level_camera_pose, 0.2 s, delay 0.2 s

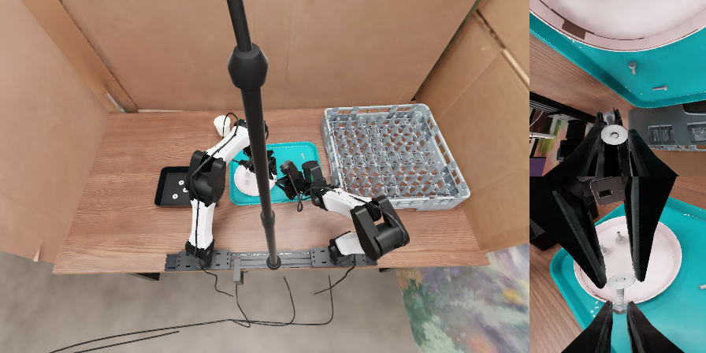R 41 889 465, -73 54 43, 59 18 79, 10. L 17 865 486, 52 80 -31, 47 3 88, 20. Camera 989, -1 87 49, 100 2 0
R510722366427554543559518579010 L504716372552580469547503588020

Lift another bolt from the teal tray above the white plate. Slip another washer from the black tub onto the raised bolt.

R511721368429553546552496585000 L504716372552580470547503588009
